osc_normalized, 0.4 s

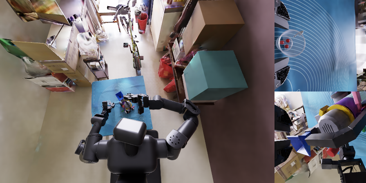R 416 74 322, 39 70 -60, -46 71 53, 16. L 427 298 21, 70 3 -71, 3 -100 0, 60. Camera 74 -34 1341, 35 0 -94, -2 -100 -1

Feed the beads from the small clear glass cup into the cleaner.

[0.000, 0.000, 0.000, 0.000, 0.000, 0.000, 0.58, 0.000, 0.000, 0.000, 0.000, 0.000, 0.000, 1.00]
